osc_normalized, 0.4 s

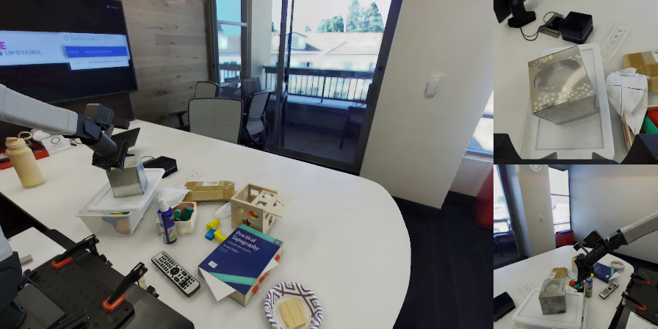R 405 215 276, 58 45 -68, 47 -87 -17, 40. Camera -14 -529 654, 79 43 -44, 48 -88 0

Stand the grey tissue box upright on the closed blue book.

[0.023, 0.275, 0.041, -0.102, -0.045, 0.205, -0.07]
